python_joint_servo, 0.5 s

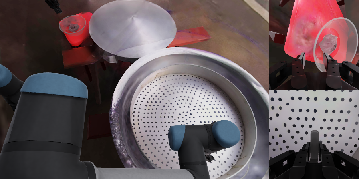R joints -218 -73 109 -126 -90 -31, 508 -533 93, 0 0 -100, -13 -99 0, 16. L joints -144 -59 87 -108 -116 23, 489 693 103, 12 -44 -89, 23 -86 46, 37. Camera 228 -459 864, 31 37 -88, 77 -64 0
right.servo_j([-3.808, -1.276, 1.902, -2.196, -1.570, -0.533])
right.gripper.move(0.016)
left.servo_j([-2.514, -1.022, 1.522, -1.886, -2.017, 0.409])
left.gripper.move(0.037)

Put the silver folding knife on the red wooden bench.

right.servo_j([-3.619, -1.445, 1.985, -2.109, -1.569, -0.345])
right.gripper.move(0.000)
